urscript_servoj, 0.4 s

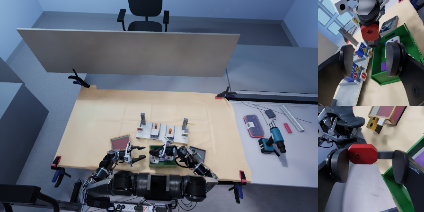R joints 19 27 -44 105 81 3 -45, 246 48 150, 12 92 -36, 59 -36 -72, 61. L joints -3 -49 26 85 23 -29 -68, 236 105 152, 12 -99 5, -79 -13 -60, 47. Camera -143 1 1255, 55 2 -83, 5 -100 1
servoj([0.3311, 0.4728, -0.7668, 1.8320, 1.4063, 0.0562, -0.7889]) # right
rq_move(80) # right
servoj([-0.0443, -0.8546, 0.4614, 1.4843, 0.4056, -0.4978, -1.1829]) # left
rq_move(121) # left

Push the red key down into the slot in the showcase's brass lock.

servoj([0.3308, 0.4719, -0.7659, 1.8320, 1.4062, 0.0569, -0.7889]) # right
rq_move(111) # right
servoj([-0.0717, -0.7793, 0.4858, 1.5483, 0.4150, -0.5294, -1.0729]) # left
rq_move(124) # left
